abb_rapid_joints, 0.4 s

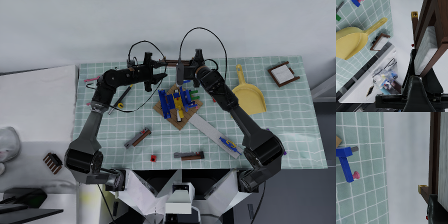R joints 34 100 -98 -16 46 -53, 444 -56 298, 69 23 -69, 71 -3 70, 10. L joints -14 93 -90 -51 53 -61, 397 55 346, 43 -75 -50, 68 -10 73, 36. Camera 0 -11 1062, 30 6 -95, 1 -100 -6
T_ROB_R: MoveAbsJ [33.5,99.7,-98.2,-16.0,46.2,-53.2], vmax, fine, tool0;
T_ROB_R: g_MoveTo 9.8;
T_ROB_L: MoveAbsJ [-13.7,92.8,-90.2,-51.1,53.4,-61.0], vmax, fine, tool0;
T_ROB_L: g_MoveTo 35.7;

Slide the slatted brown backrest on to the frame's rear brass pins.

T_ROB_R: MoveAbsJ [33.5,99.4,-98.1,-16.0,46.3,-52.9], vmax, fine, tool0;
T_ROB_R: g_MoveTo 0.0;
T_ROB_L: MoveAbsJ [-15.7,94.9,-91.3,-50.2,50.1,-64.7], vmax, fine, tool0;
T_ROB_L: g_MoveTo 36.8;
